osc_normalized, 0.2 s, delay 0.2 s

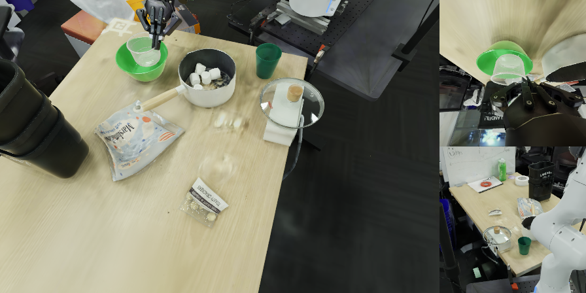R 545 -206 108, 64 29 -71, -41 91 0, 5. Camera 867 304 577, -35 -30 -88, -64 77 -1

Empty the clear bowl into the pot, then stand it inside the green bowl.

[-0.001, 0.001, -0.048, 0.000, 0.000, 0.000, 1.00]
